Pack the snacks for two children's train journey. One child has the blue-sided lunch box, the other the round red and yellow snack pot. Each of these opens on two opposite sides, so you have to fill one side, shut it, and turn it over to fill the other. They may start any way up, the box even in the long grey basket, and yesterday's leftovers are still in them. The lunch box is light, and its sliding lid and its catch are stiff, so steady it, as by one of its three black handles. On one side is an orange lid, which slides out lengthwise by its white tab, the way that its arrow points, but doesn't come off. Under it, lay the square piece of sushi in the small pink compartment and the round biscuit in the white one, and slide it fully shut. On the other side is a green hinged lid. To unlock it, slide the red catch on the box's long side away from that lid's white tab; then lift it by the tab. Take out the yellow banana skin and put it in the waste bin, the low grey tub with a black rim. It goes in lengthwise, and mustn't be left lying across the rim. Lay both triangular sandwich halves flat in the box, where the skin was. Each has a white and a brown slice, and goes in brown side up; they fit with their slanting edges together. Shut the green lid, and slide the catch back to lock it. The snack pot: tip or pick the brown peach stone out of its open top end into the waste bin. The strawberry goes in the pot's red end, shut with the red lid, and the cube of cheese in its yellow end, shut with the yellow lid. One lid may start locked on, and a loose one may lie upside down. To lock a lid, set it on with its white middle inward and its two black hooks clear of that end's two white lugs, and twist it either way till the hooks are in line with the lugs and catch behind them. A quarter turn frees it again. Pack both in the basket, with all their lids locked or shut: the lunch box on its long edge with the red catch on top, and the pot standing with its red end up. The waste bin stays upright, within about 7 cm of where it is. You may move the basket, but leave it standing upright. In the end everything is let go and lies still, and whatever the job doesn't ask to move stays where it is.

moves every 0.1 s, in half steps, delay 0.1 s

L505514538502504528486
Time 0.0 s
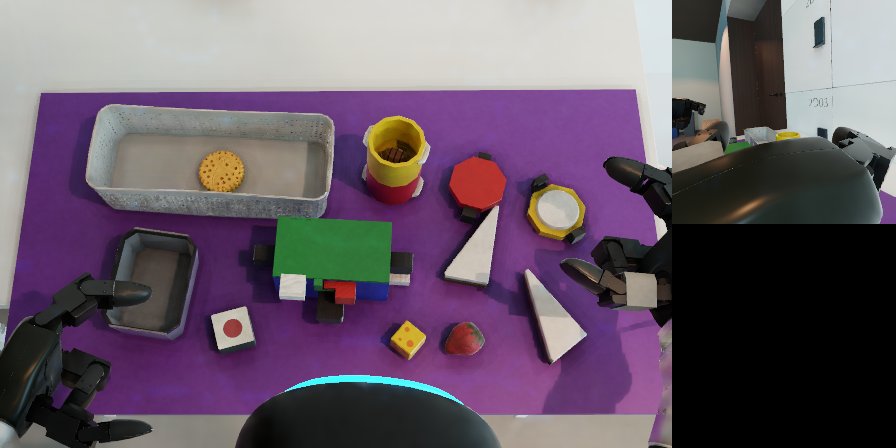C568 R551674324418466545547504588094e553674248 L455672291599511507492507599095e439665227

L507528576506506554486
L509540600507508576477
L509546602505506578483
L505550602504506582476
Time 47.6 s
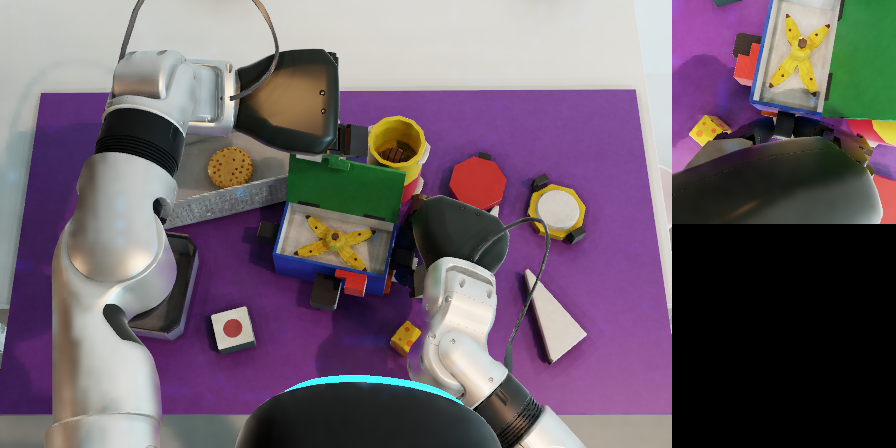C568 R512703322450587503504498600016e540674264 L489678343510596526598495480023e459634300

L500500500500500500517
L500500500500500500517
L500500500500500500512
L500498504502500500509
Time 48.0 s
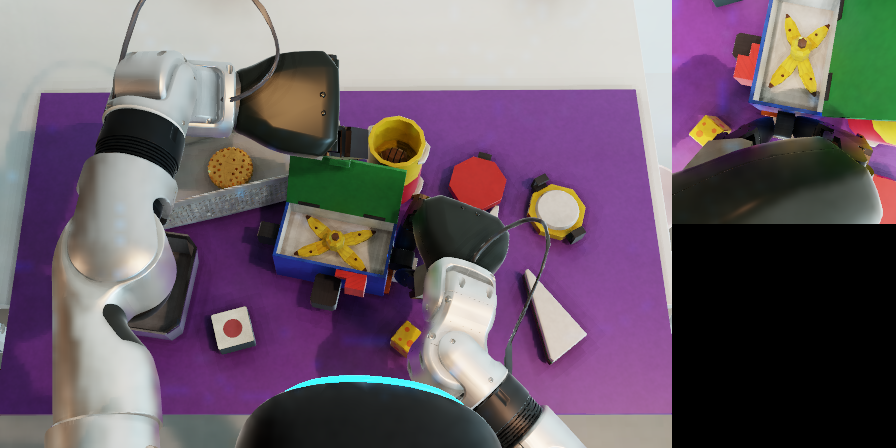C568 R512703322450586503504498600016e540674264 L489678343510596525598495480028e459634300

L500498504500500500507
L498500502500500500507
L496500502500498502506e496498500
L496498502502500502506
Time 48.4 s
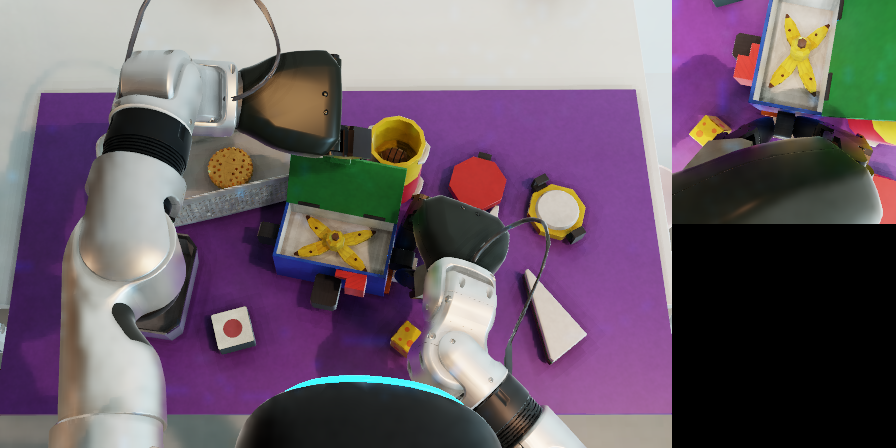C568 R512703322450586503504498600016e540674264 L489678343510596524598495480030e460634300

L498498502502498500505
L500500502500500500505
L500474500500500498505
L500450500500500500505e486474499
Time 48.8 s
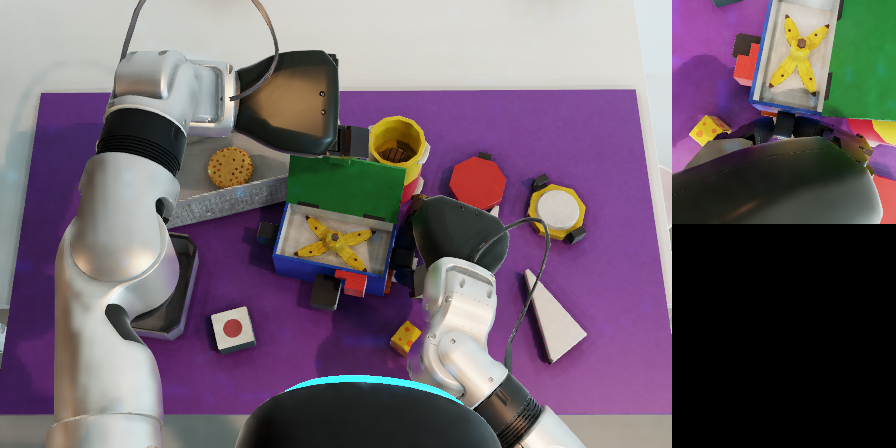C568 R512703322450586503504499600016e540674264 L489678343509596525598496480030e457634299

L497442480500500498505
L505450460500502496505
L503460432502504494505
L516466415504508494505
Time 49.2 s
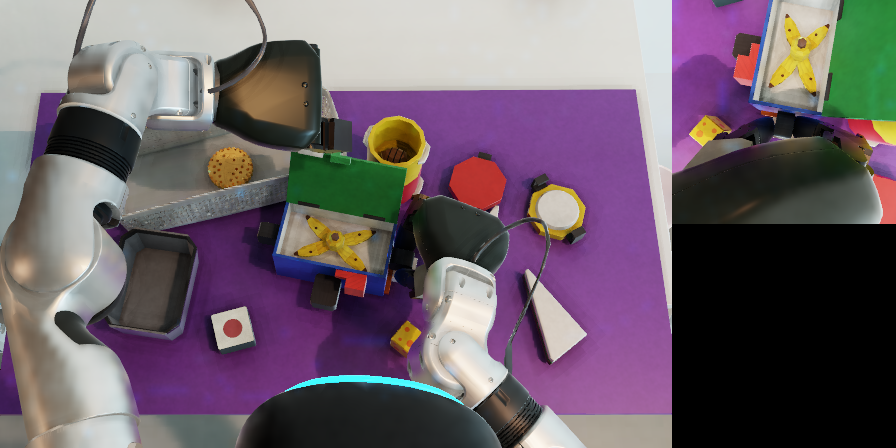C568 R512703322450586503504499600016e540674264 L484672340506597524599498483030e448633297

L506500419519510489500
L499530432533514486500
L488560447545516487500
L485568459553518486500
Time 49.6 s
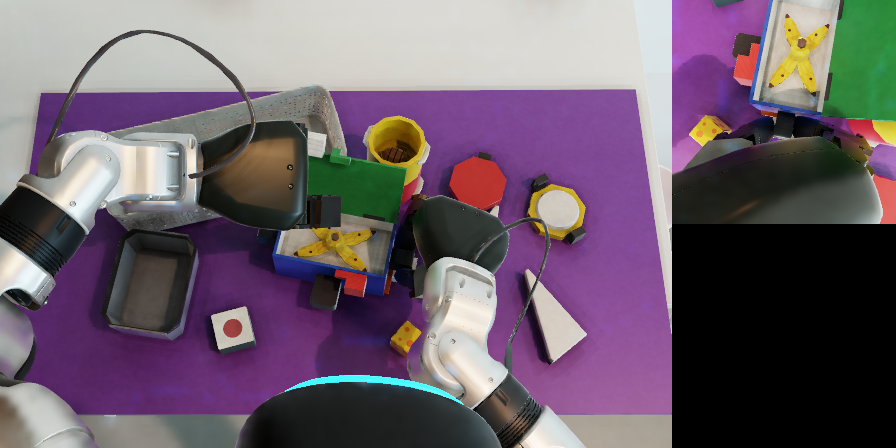C568 R512703322450586503504499600016e540674264 L481680324511594532597496477030e432640285

L493536480541514489500
L502500500528508494500
L507482510516504497500
L502488506508500497500
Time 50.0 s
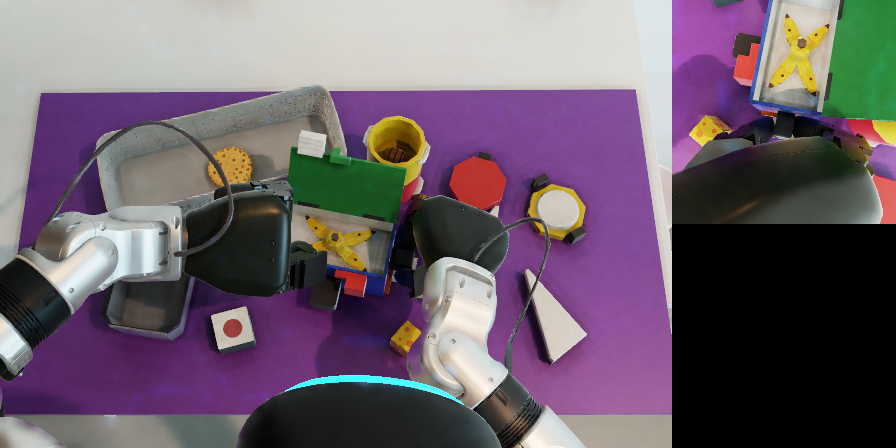C568 R512703322450586503504499600016e540674264 L480686321517588545596496471030e427644279

L502488506506500498500
L500490504
L500494502
hold
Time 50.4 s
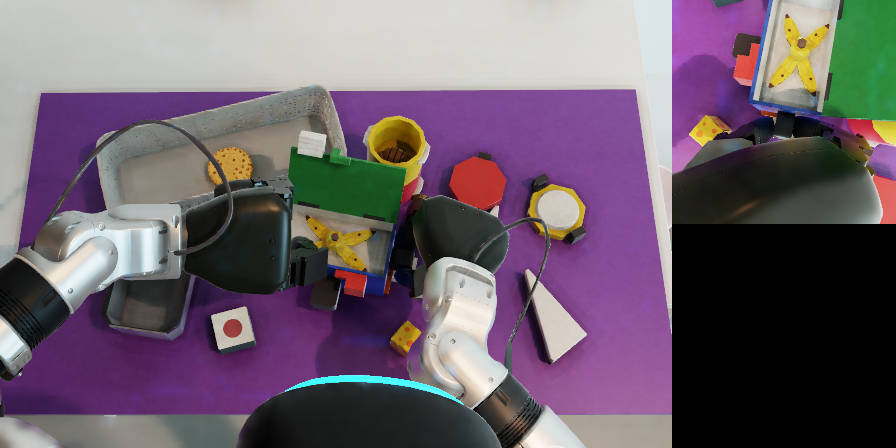C568 R512703322450586503504499600016e540674264 L480685321518586547596496471030e427644279

hold
hold
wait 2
L523508508
L545514515500498500500
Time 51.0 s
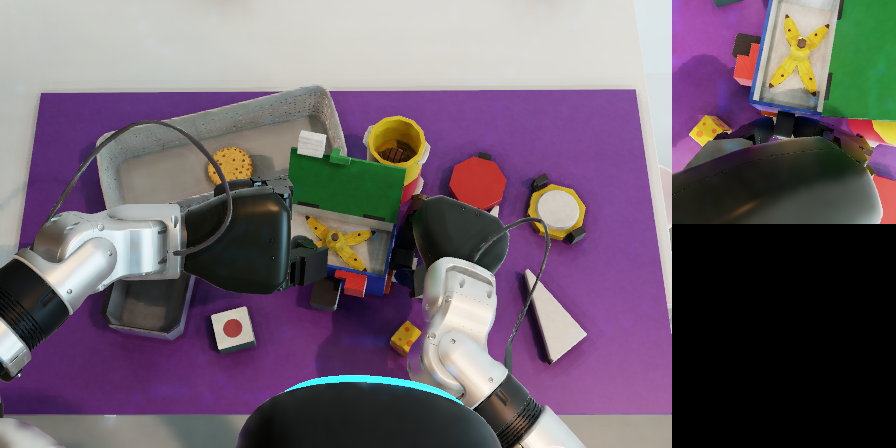C568 R512703322450586503504499600016e540674264 L481685322519586547595495471030e429645280

L560522522
L558526522498496502500
L548534521
L535538518
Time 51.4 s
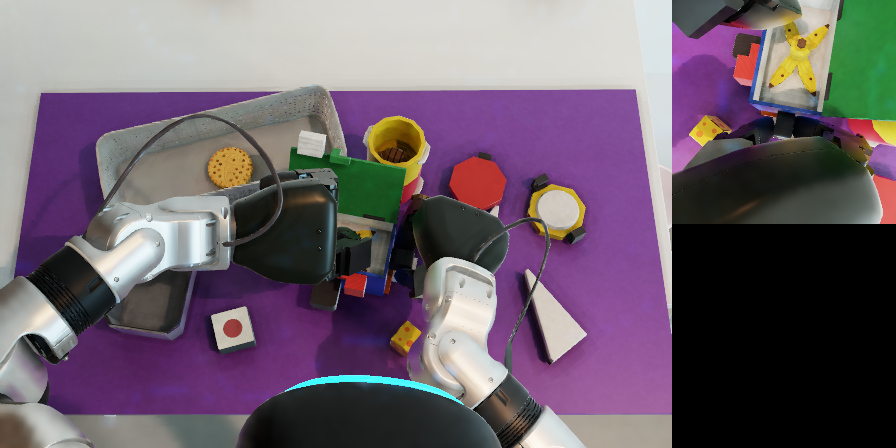C568 R512703322450586503504498600016e540674264 L492688325519586547596494472030e434650284

L517548511
L506552506
L502542502
L502530500
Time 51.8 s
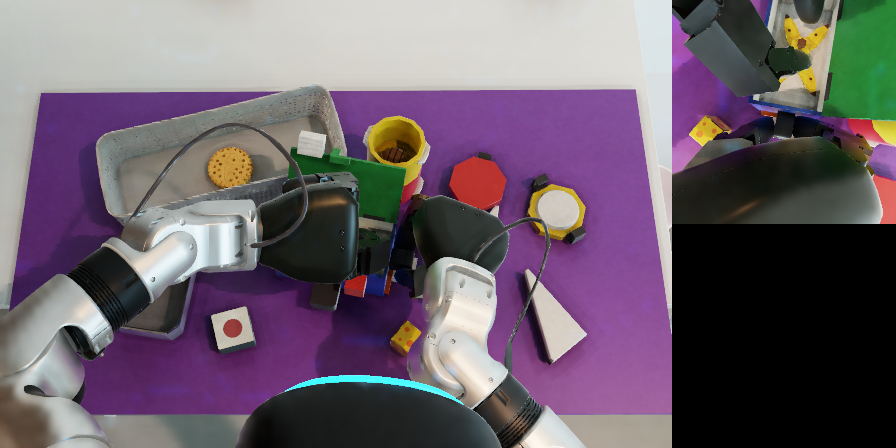C568 R512703322450586503504498600016e540674264 L494696327518586548596495473030e439653286

L502516498
L504510496
L504506496498502500468
L506504496498502500468
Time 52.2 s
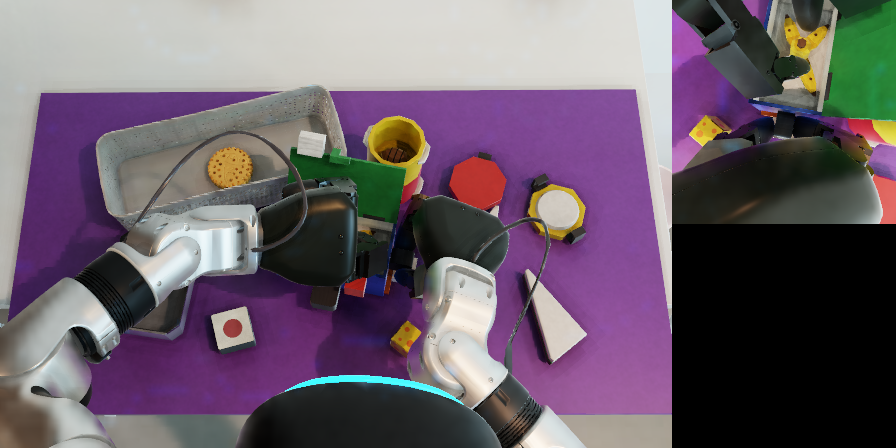C568 R512703322450586503504498600016e540674264 L494697327517586548596495473024e439654285

L506504496498502500478
L506504494498502500489
L504504496498502500489
L502502496498500500489
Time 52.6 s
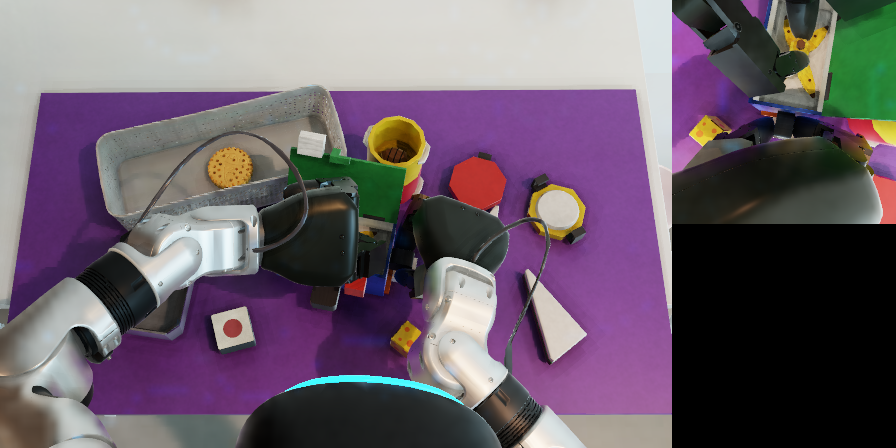C568 R512703322450586503504498600016e540674264 L494697327518586548596495473015e440654286

L500502496
L500502496
L500490494
L499480492
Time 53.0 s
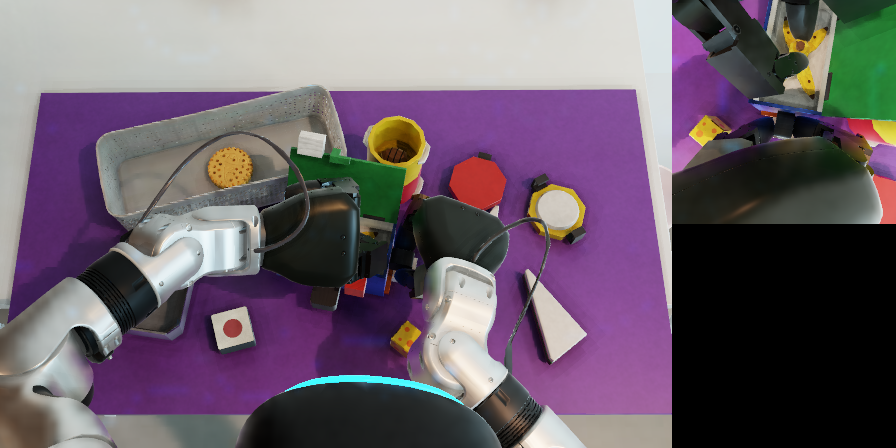C568 R512703322450586503504498600016e540674264 L494697327517586547596495473015e439654286

L500456494
L502436502
L494408500500490496490
L488392497498478494490
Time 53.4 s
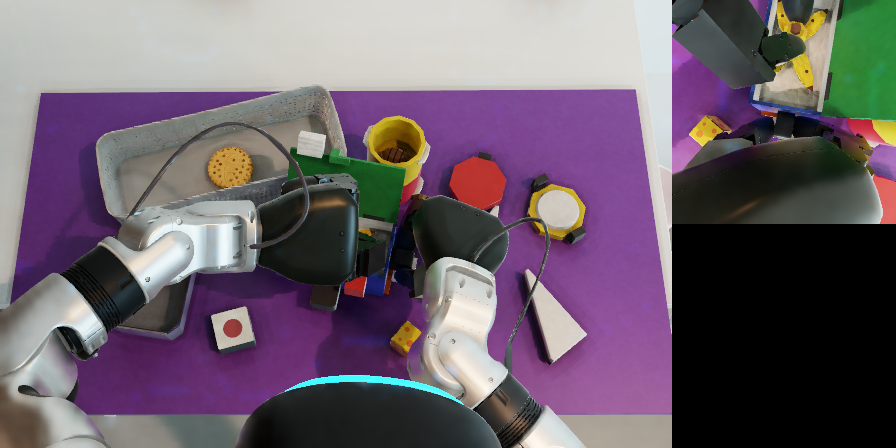C568 R511703322450586503504498600016e540674264 L493690325515587546597497475015e435651284

L463404493493456490490
L447424490491440487490
L427450491489426485490
L421460495491420483490
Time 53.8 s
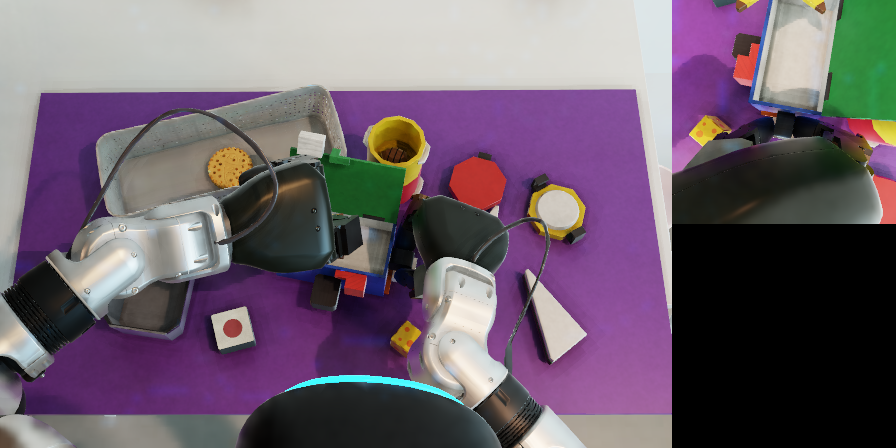C568 R511703322450586503504498600016e540674264 L483679322503591542600493507015e427647277

L416470496493418484490e463500428
L412474498495416486490e471500434
L408472500495416488490
L404472503495414488490
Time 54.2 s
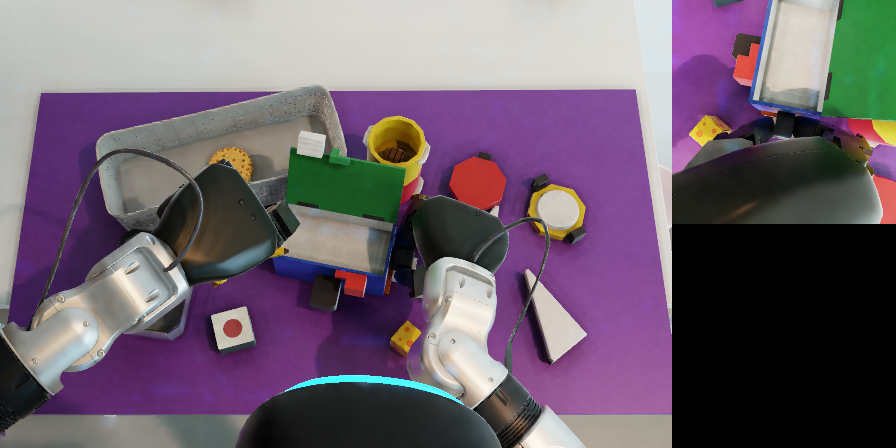C568 R511703322450586503504498600016e540674264 L470679319492594532587491549015e422647266

L410488500495416488490
L414502498495418490490
L426530501495424492490
L436554502496430494490
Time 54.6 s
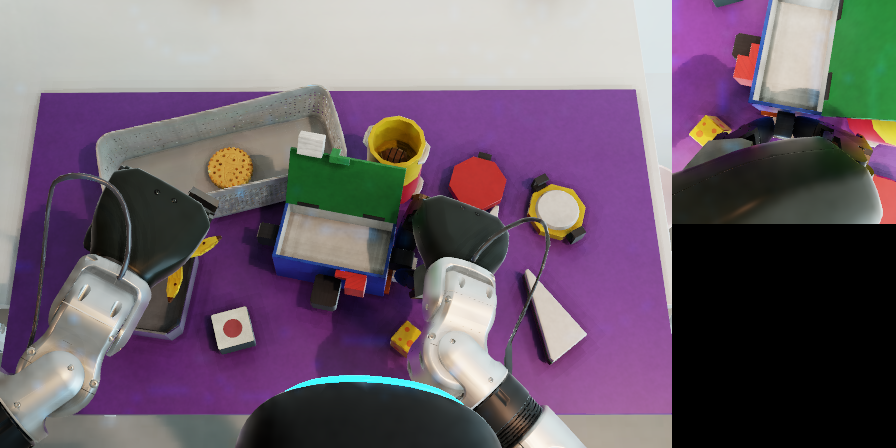C568 R512703322450586503504498600016e540674264 L456680317486597518553492584015e421648260

L450596501494438496490
L458624499492442499490
L470588500496464504490
L478538500501484508490
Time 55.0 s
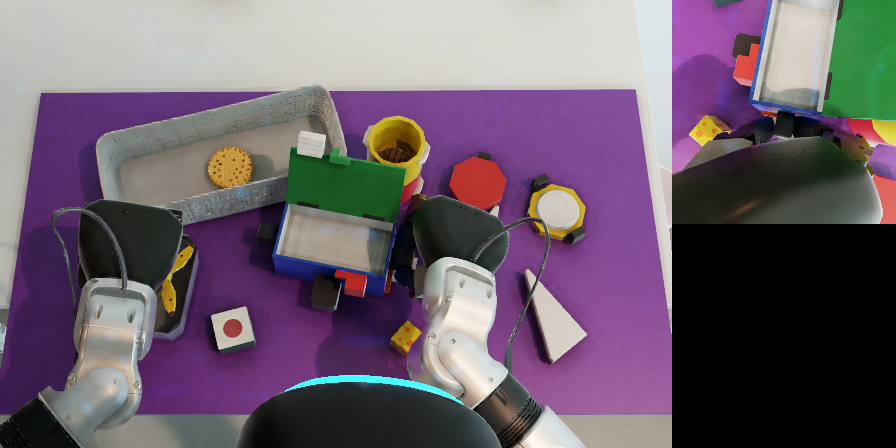C568 R512703322450587503504498600016e540674264 L450699317488599506517496599015e426659259

L484504501503496508490
L490494503506498506490
L492494503504500506490
L494494502504500504490
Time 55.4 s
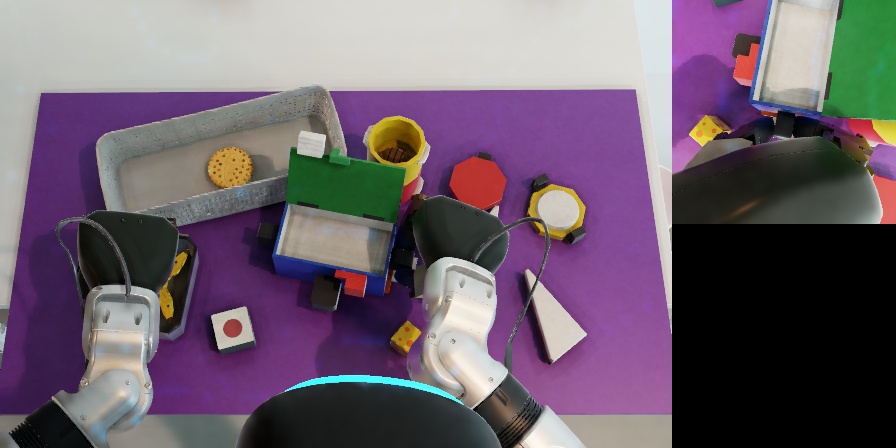C568 R512703322450587503504498600016e540674264 L448699317485599505515497599015e428661258

L496496502e502504494
L496496502
L498496504
hold
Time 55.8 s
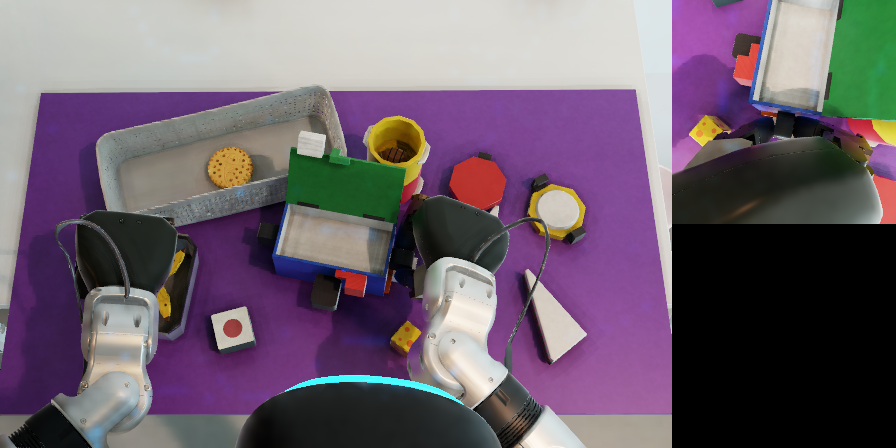C568 R512703322450587503504498600016e540674264 L448699317484599507516496599015e428662258

hold
hold
L494502500498498502490
L490506501498496504490
L492506501
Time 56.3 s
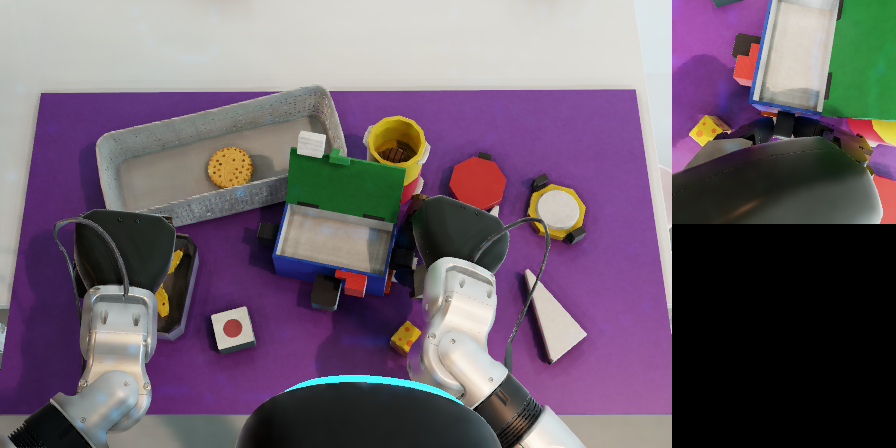C568 R512703322450587503504498600016e540674264 L447699317483598506515497599015e428662258

L496504500
L500512500
L500522500
L502522498
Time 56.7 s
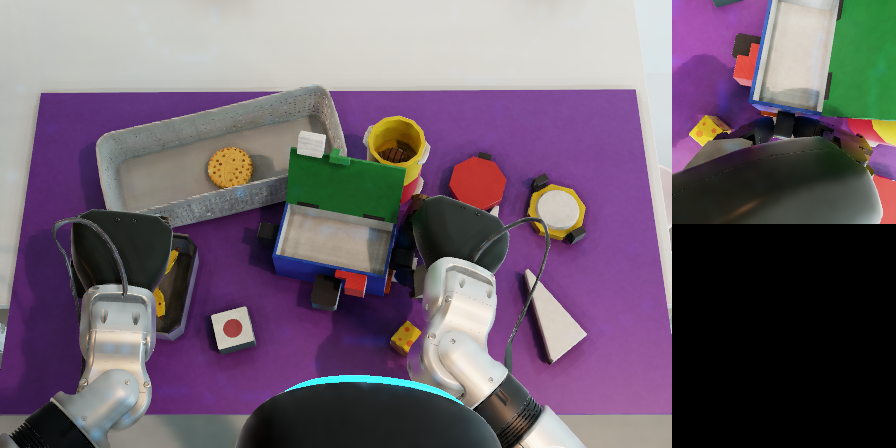C568 R512703322450587503504498600016e540674264 L446701318482598506513496599015e428662258

L502518498
L504512496
L502510496
L504506496498500498524
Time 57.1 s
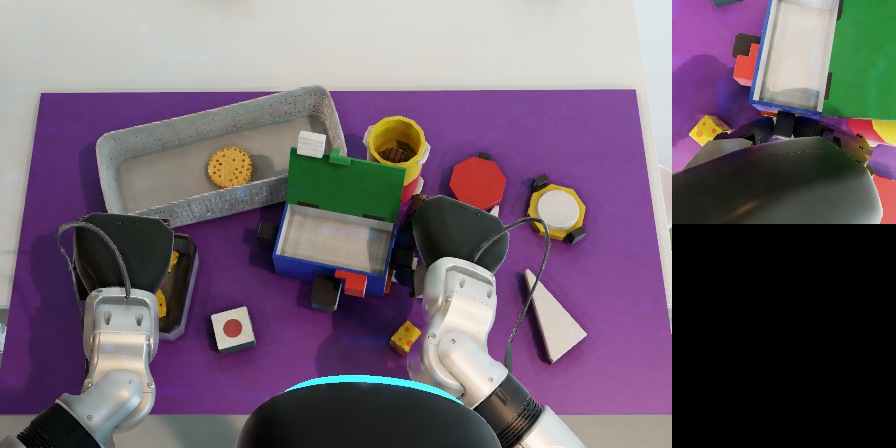C568 R512703322450587503504498600016e540674264 L446702318482598507513496599015e429663258

L504506496496500498524
L504506496496500498518
L502506496498500500513
L502504498498500500509
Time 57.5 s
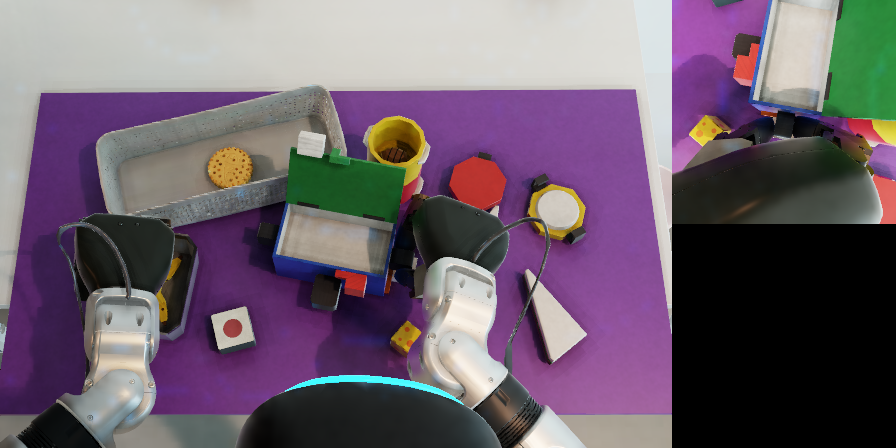C568 R512703322450587503504498600016e540674264 L446703318482598506513497599026e429663258

L502502498500500500507
L500500500500500500506
L500500500500500500506
L500500500500500500506
L500500500500500500505
L500500500500500500505
L500500500500500500505
L500500500500500500505
R500500500500500500523 L504482498500500500505
R500500500500500500523 L506464498500500500505
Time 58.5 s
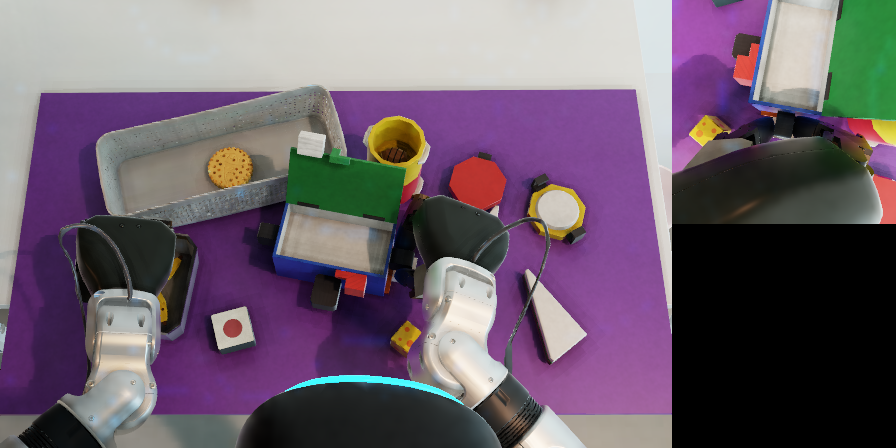C568 R512703322450587503504498600016e540674264 L446703317482598505513498599029e429663258

R500500500500500500518 L510450499502502500505
R500500500500500500512 L510446501502500500505
R522484498500500500509 L504462502502500500505
R544468499500500500507 L500478504504500502505
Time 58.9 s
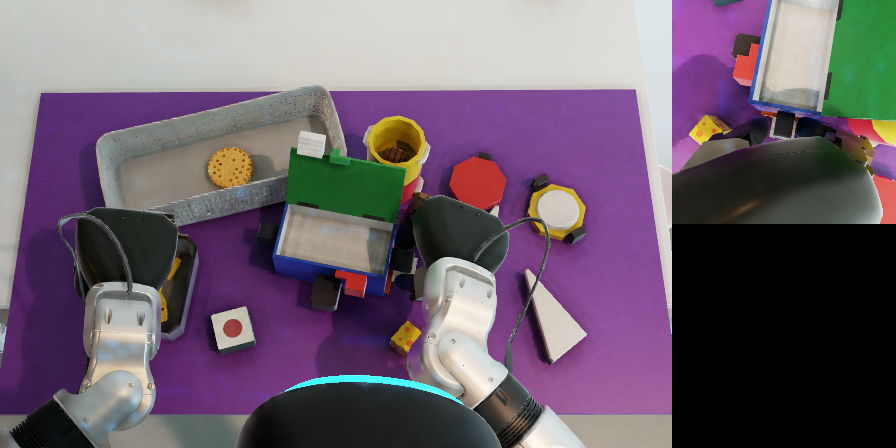C568 R512703322450587503504499600027e542674264 L448696317483598504514498599029e427661259

R559466490504484494509 L496490504504500502505
R559474482507468487508 L496494502502498502505
R554486470513448481511 L498494502502498500505
R548492465515436481510 L498494502502500500505
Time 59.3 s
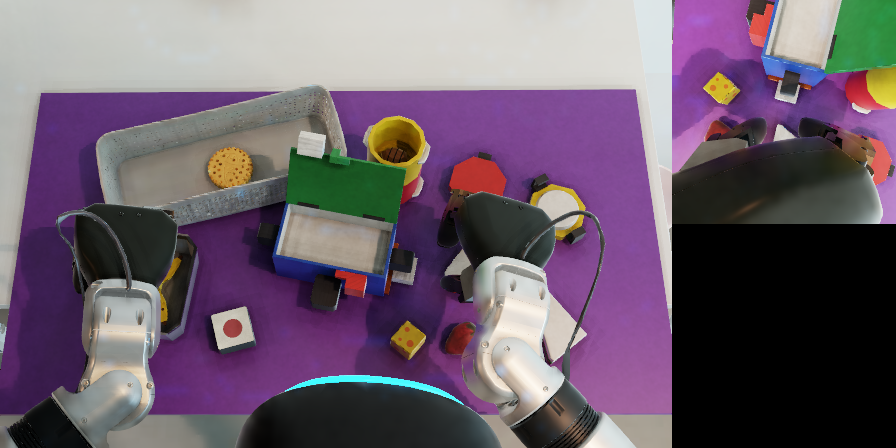C568 R523699320457590501493496600030e552671261 L448695317482598504514498599029e427661259

R546492465517430479513 L498496504502500500505
R544492465517428479511 L498498502502500500505
R546492465517430481514 L500500500500500500505
R548494465515432481512 L500500500500500500505
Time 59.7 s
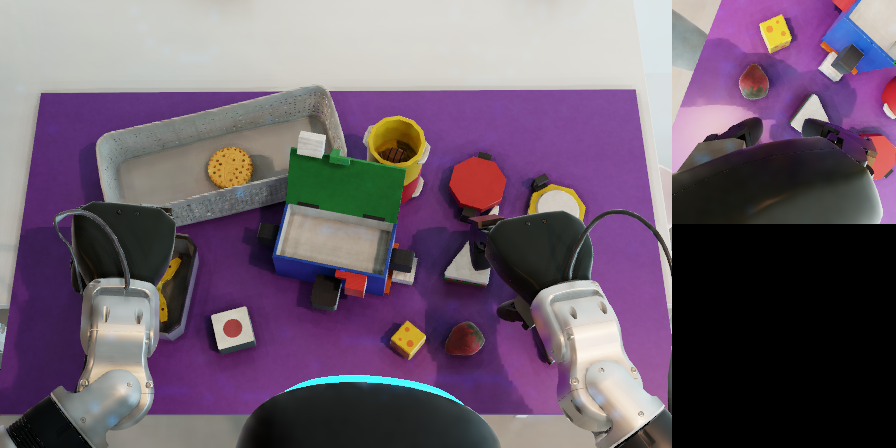C568 R535699313476597495448492585039e567662253 L448694317482598506513497599029e427661259

R554496466515432481514 L500500500500500500505
R556496466517432481511 L500500500500500500505
R557498462515434479513 L500500500500500500505
R559500462514434477511 L500500500500500500505
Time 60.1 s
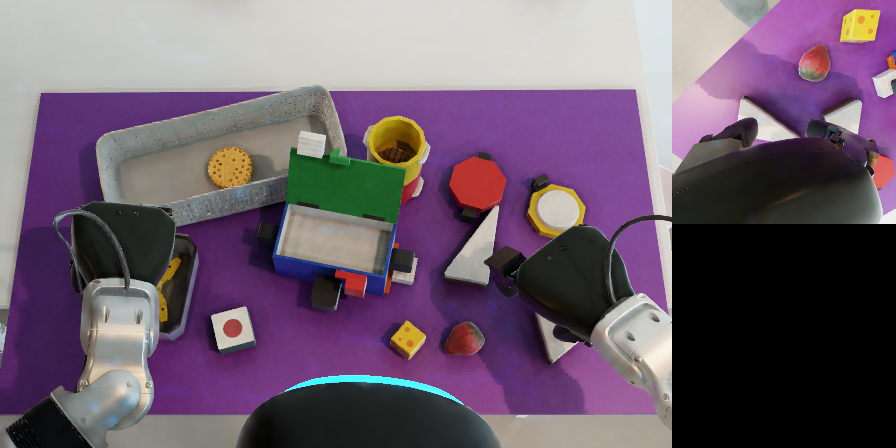C568 R543698308490599498420493559047e574652250 L448694317482598506513497599029e427661259

R540502473509458485510 L500500500500500500505
R523502486504482494507 L500500500500500500505
R508498497500498500506 L500500500500500500505
R510496501500502500505 L500500500500500500505
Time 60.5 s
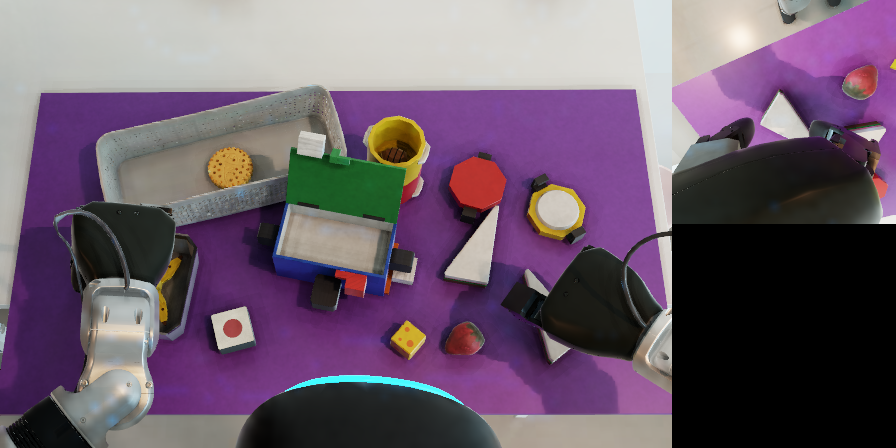C568 R548699304498600502407498537052e577647250 L448694317482598506513497599029e427661259

R510496501498504500505 L500500500500500500505
R510496501500506500505 L500500500500500500505
R506496502500504502505 L500502500500500500505
R504496504 L500500500500500500505
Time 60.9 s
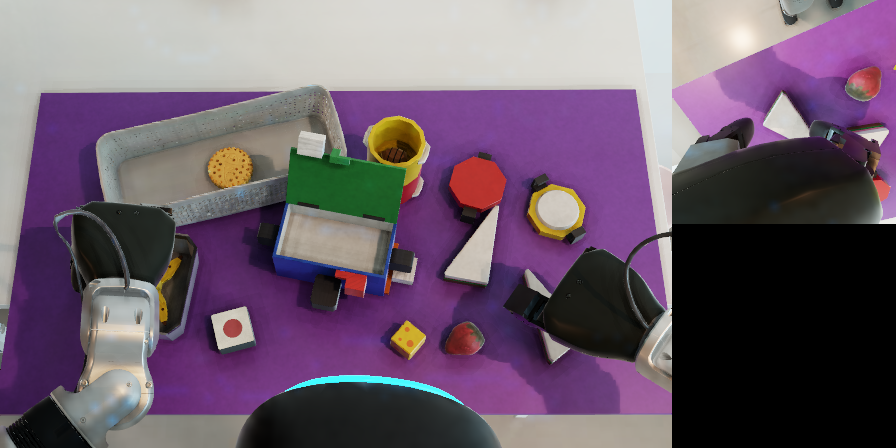C568 R549699303499600501407498538053e577647250 L448694317482598506513497599029e427661259

R502496504 L500500500500500500505
L500500500500500500505
L500500500500500500505
L500500500500500500505
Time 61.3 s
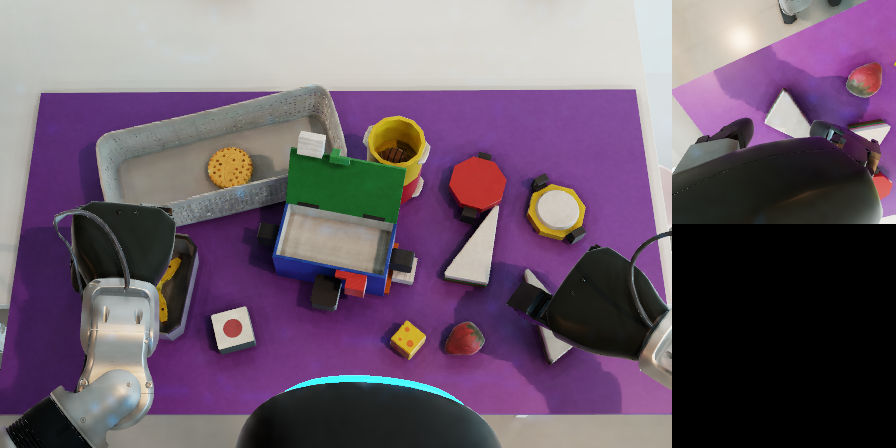C568 R549698304498600502408498538053e576647250 L448694317482598506514497599029e427660258

L500500500500500500505
L500500500500500500505
R500530500500496500500 L518488499504508476506
R500560500500490500500 L538474499511516451506
R502562496498490496500 L554462498515522433506
R505546490496494494500 L562454504519524427506
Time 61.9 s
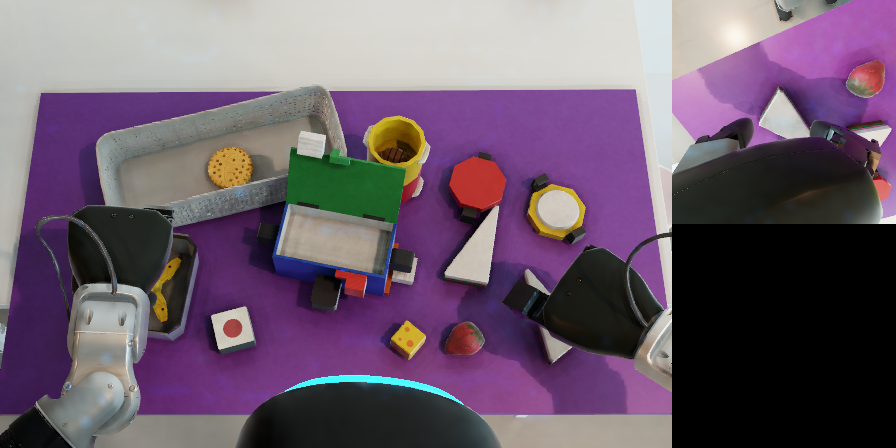C568 R549703305497600503407496536053e576649251 L451693316499600509517492598029e426660256

R503522492 L562450504521524426507
R498512494 L562448504521524424506
R496506496498498500460 L558450502521524424507
R496506496498498500460 L558452502519524425506
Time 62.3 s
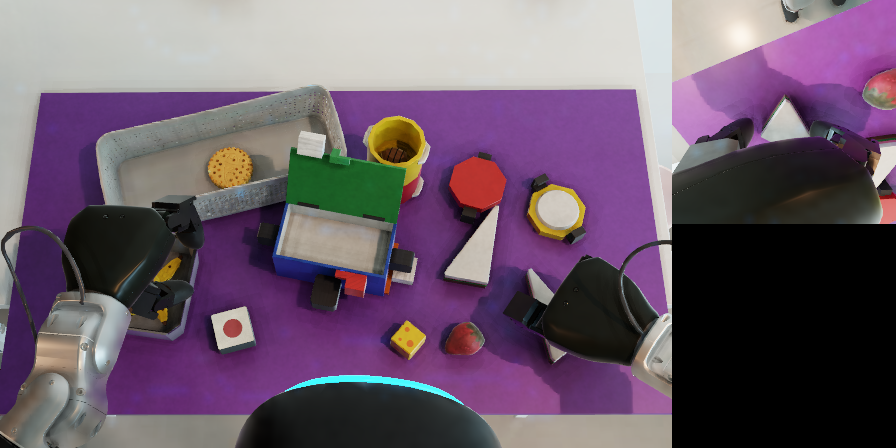C568 R550706304499600502406498535047e575651252 L462685317547587518522469593031e427661249

R496506496498498500460 L558454500519524425507
R496506496498498500460 L556454498517522425506
R496480494498498500460 L554454498517522425507
R496456494498500500460 L554454498517524425506
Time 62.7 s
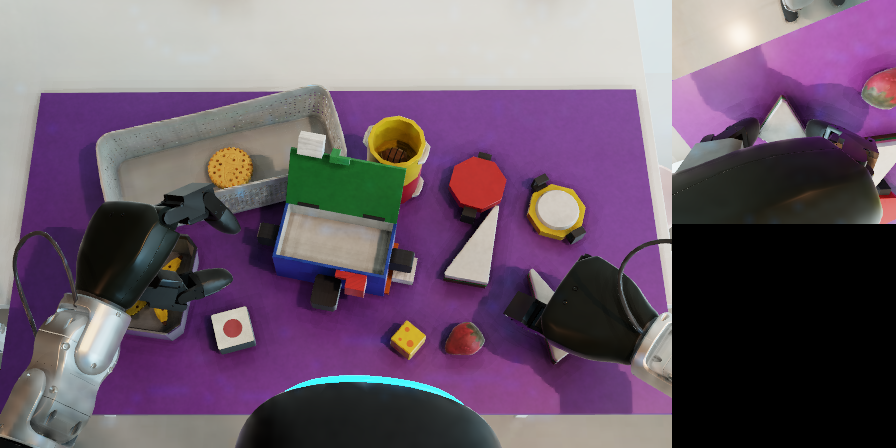C568 R550706304499600502406499535044e575650253 L472678317580557518516450585033e431666249

R470436502480508523490 L556458496517524423507
R445430516463516545490 L556460492517524423506
R431434515448522560490 L554462492517524425507
R432440509442524560490 L554462492517524427506
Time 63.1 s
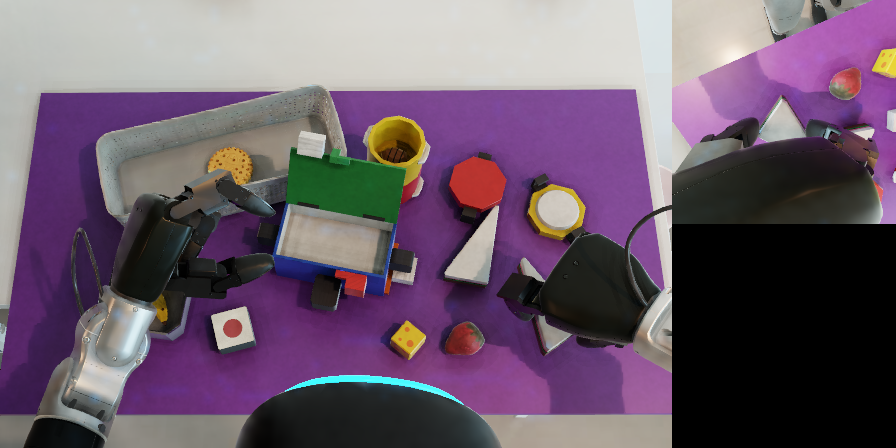C568 R543696306481597485410489542044e575649255 L481670318598514511501437578034e439672254

R432442507440524562490 L535476492511518451506
R433440511442524562490 L517490491504510476505
R435438515442524562490 L503498492500504494505
R437438516442524560490 L506496496500504494505
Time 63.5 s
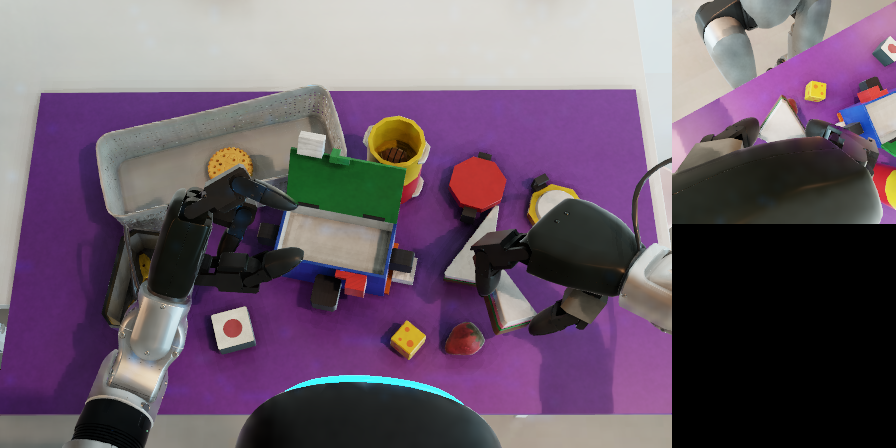C568 R531686307446574459423477560044e572651261 L485668317600495505493434574035e444674258

R435436517442524560490 L506496496500504496505
R435436517442524560490 L506496496500504496505
R433434515442524560490 L506496496500502496505
R433434515442522560490 L504496498500502498505
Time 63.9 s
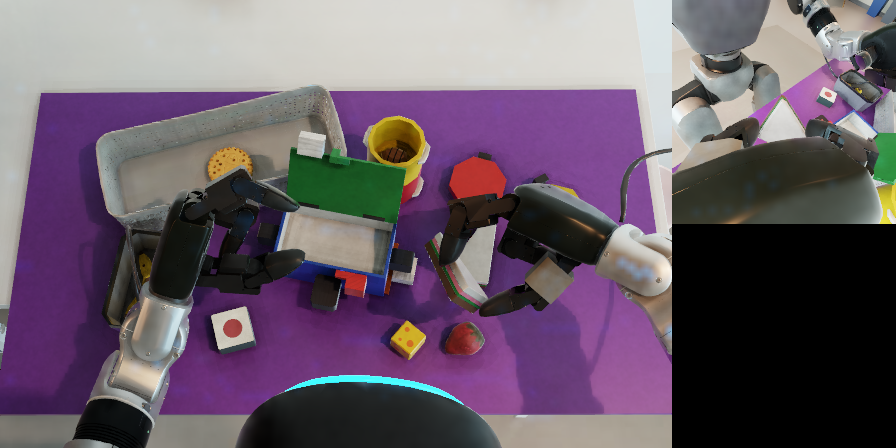C568 R521678309423539450439477576044e570654264 L485668317600494504493434575035e444674258

R433434515442522560490 L502498500500500498505
R433432517444522560490 L500500500500500500505
R435432515444522560490 L500500500500500500505
R435432515444522560490 L500500500500500500505
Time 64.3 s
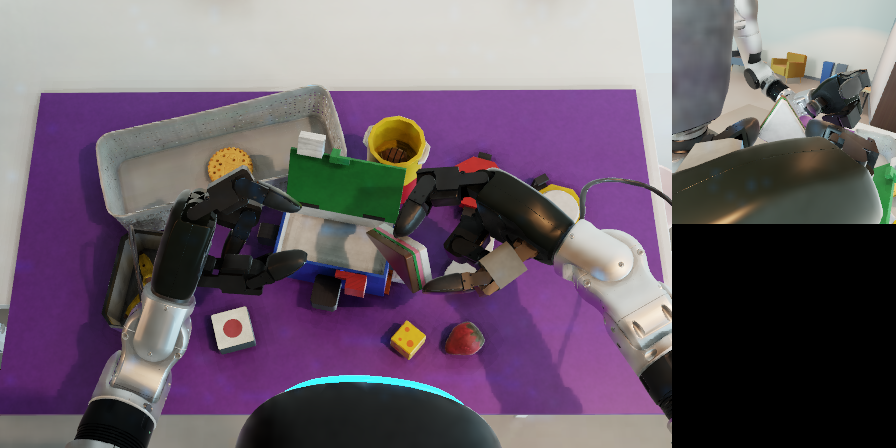C568 R510668312410493456457489590044e567657265 L486667317600493503493434575035e445674258

R459454509463514539490 L500500500500500500505
R480472503483506519490 L500500500500500500505
R496488500 L500500500500500500505
R498488500 L500500500500500500505
